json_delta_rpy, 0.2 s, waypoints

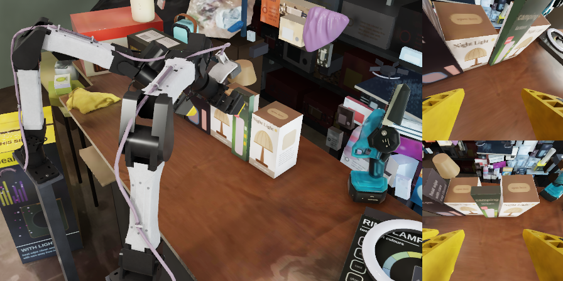R 442 -76 256, 70 4 -71, 6 -100 -1, 93. L 417 61 179, 59 -46 -67, -39 -88 27, 91. Camera -256 -856 884, 52 62 -59, 77 -64 0

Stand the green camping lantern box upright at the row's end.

{"right": {"position": {"x": -1.2, "y": -0.1, "z": -4.0}, "rotation": {"roll": -0.3, "pitch": 0.6, "yaw": -0.1}}, "left": {"position": {"x": 0.0, "y": -0.1, "z": 0.0}, "rotation": {"roll": 0.1, "pitch": 0.0, "yaw": 0.0}}}
